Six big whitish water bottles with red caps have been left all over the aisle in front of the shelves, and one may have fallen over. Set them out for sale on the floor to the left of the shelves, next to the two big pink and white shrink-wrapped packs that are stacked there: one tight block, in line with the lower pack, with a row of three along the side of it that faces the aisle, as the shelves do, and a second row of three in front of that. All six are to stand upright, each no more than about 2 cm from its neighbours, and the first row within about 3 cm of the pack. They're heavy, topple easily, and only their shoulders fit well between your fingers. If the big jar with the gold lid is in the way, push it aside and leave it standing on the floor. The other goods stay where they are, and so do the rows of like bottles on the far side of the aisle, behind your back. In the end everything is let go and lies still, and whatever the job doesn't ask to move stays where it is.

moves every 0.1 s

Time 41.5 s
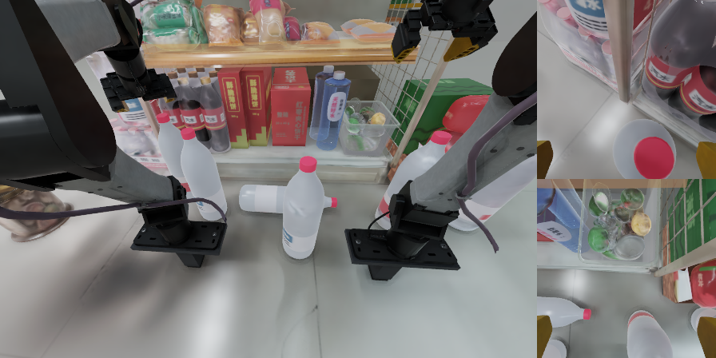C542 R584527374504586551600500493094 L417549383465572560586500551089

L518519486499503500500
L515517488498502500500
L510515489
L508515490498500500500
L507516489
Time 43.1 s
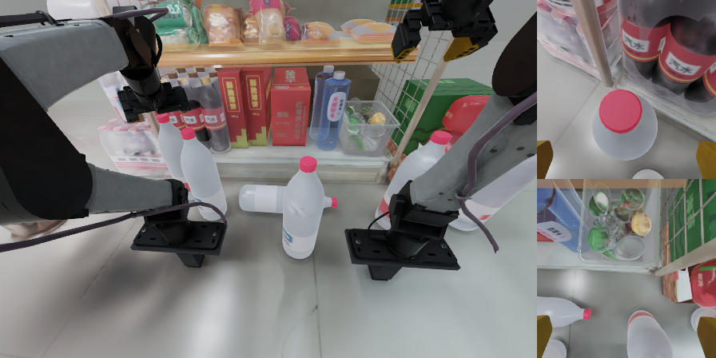C542 R584527374504586551600500493094 L426555379469572563590501543089

L500505496
L499502498
L500502499
hold
hold
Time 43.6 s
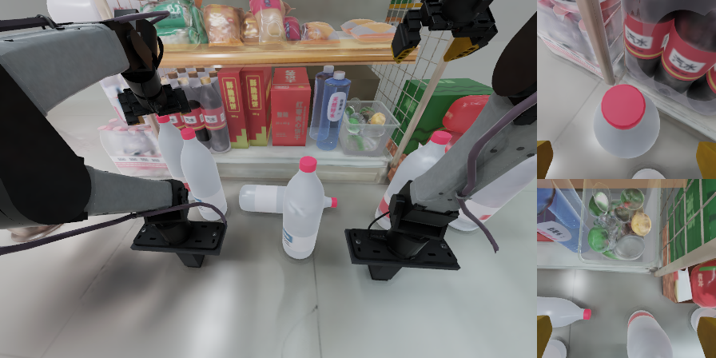C542 R584527374504586551600500493094 L426556378469572562590501544089

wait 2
L498508501
L497515503
L495526507
L493533510
L492538511
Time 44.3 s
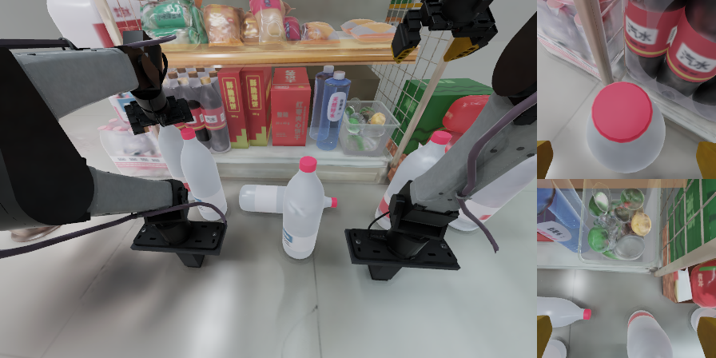C542 R584527374504586551600500493094 L424564381467570564589500546089

L493539511497501500500
L495534510497502500500
L496528508497502499500
L497516504498502499500
L499506503
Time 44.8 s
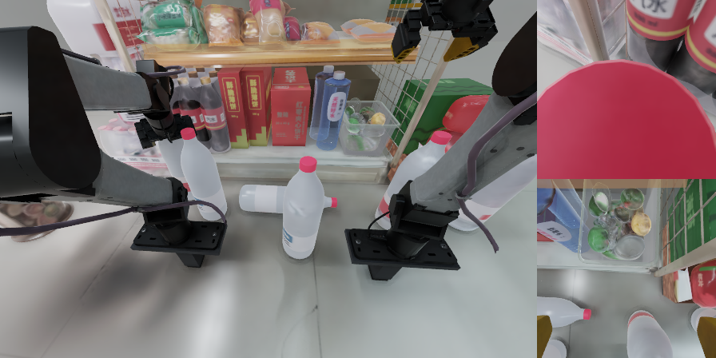C542 R584527374504586551600500493094 L422576384467572561589501546089

L500502502
L500501502
L499501502
L499501502
hold
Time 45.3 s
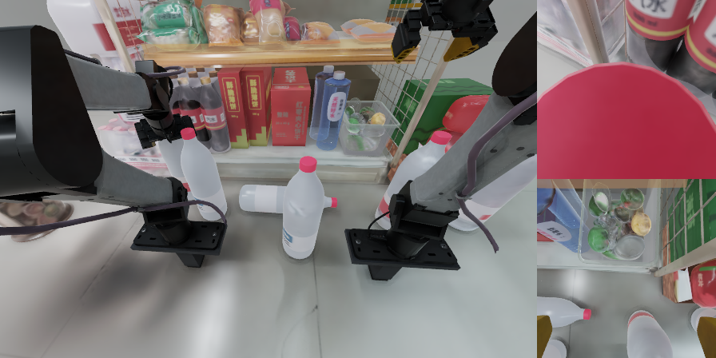C542 R584527374504586551600500493094 L422576384468572562589501545089

hold
L500500501500501500460
L500500501500500500460
L500500500500500500460
L500500500500500501460
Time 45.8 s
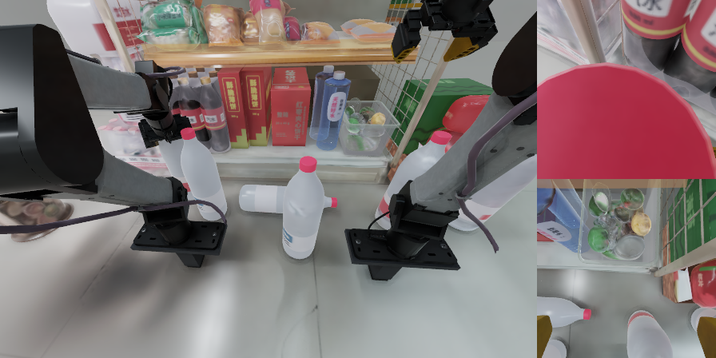C542 R584527374504586551600500493094 L423576384469572562590500544074

L500500500500500501460
hold
L497484509507499502490
L494468518514499504490
L494469517514499504490
L495470515512498503490
L496470513511498502490
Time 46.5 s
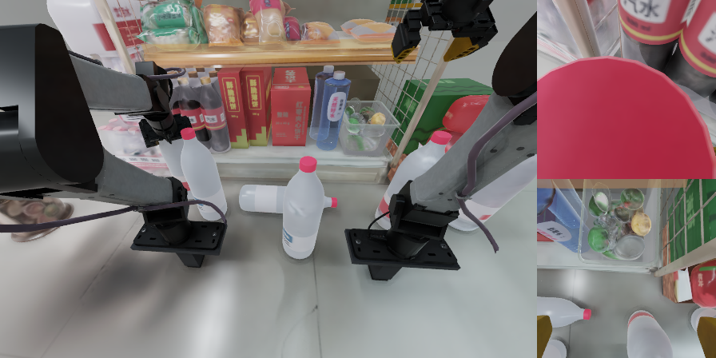C542 R584527374504586551600500493094 L422576386469571564590501543074

L495470513511498502490
L495470513511498502490
L496470513511498502490
L497466508507498501490
L499462503503499501490
L500457499501499500490
L499454499501499500490
L498455506505499501490
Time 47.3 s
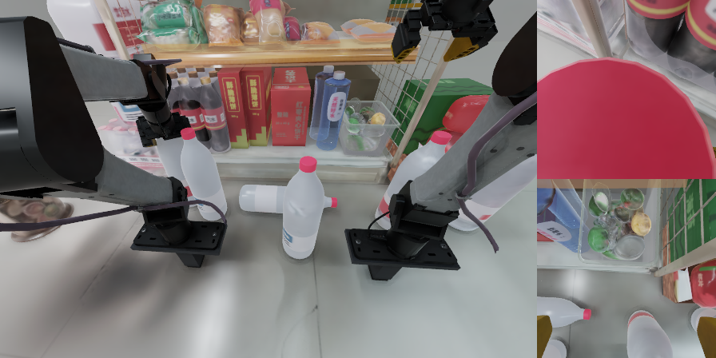C542 R584527374504586551600500493094 L424575380471579554590504543074

L496456513510499502490
L495459516513499503490
L495462514512499503490
L496465512511499503490
L495465512510499503490
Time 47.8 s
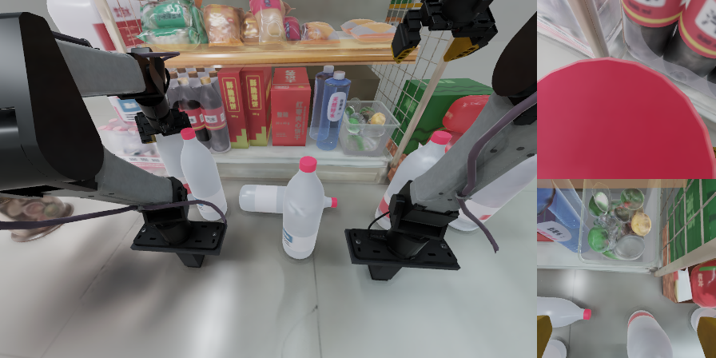C542 R584527374504586551600500493094 L424572382472578556590502543074

L495467511510499503490
L496473508508499503490
L497483504505499502490
L497492500503498502490
L498497499
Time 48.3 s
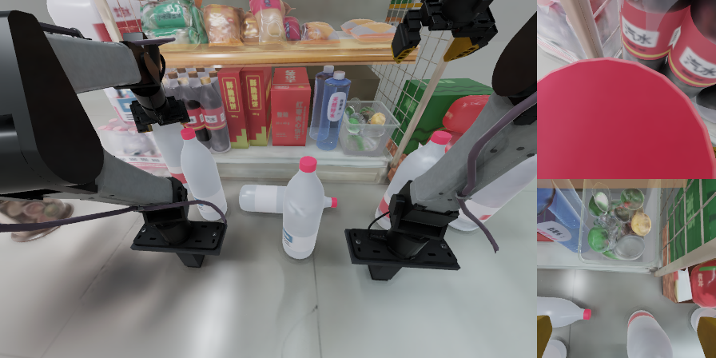C542 R584527374504586551600500493094 L423565384470573561590501543074

hold
hold
hold
hold
hold
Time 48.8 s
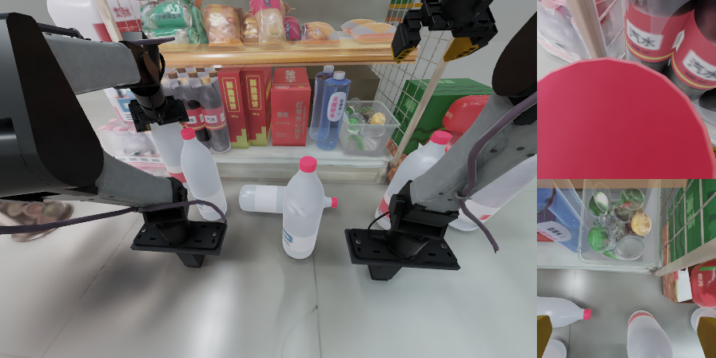C542 R584527374504586551600500493094 L422564384468573561590502544074

L496501499500499499490
L492502498500497499490
L481502497500494499490
L471503496500491500490
L463503497499489500490
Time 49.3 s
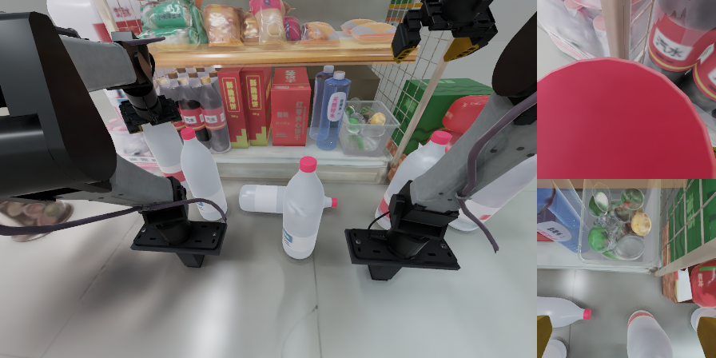C542 R584527374504586551600500493094 L415563383463572559585499553074

L460505499498490500490
L467507501496493499490
L468504506497496498490
L467499511499497498490
L463495514501497499490
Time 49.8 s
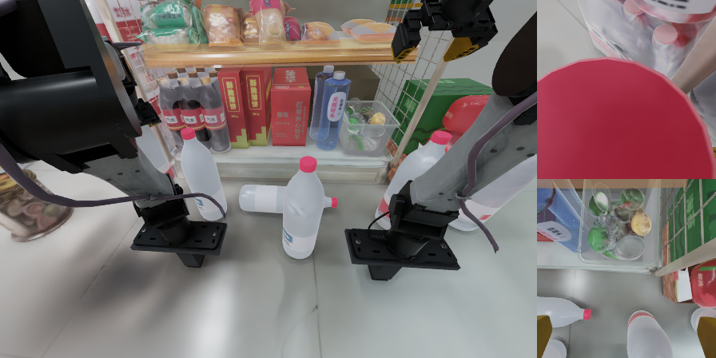C542 R584527374504586551600500493094 L399565382454573550574501567074

L461493516501497499490
L461493517501498499490
L463496517500499499490
L464498517500501498490
L464497517500502498490
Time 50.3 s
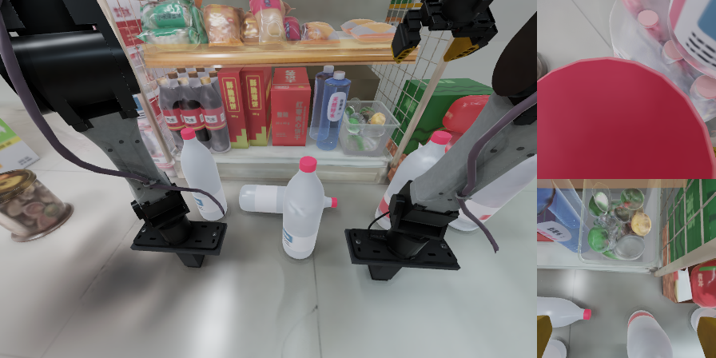C542 R584527374504586551600500493094 L381563386449573545567501575074

L464496518501502498490
L463495517502502499490
L462493517503502499490
L462493516502502499490
L462493517502503499490
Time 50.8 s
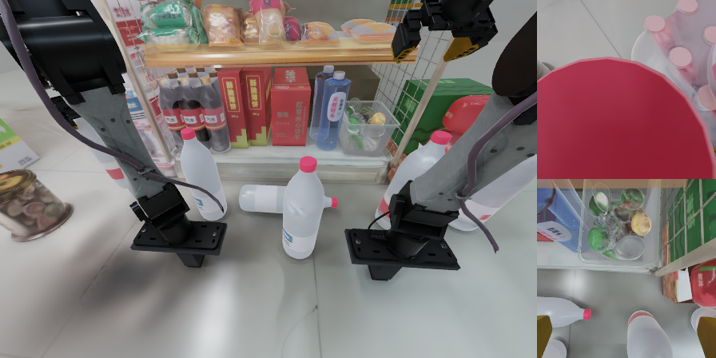C542 R584527374504586551600500493094 L363562390446573542562500579074

L462494517502504499490
L471495516502504498490
L474495519502506498490
L474495523502507498490
L473495529503508498490
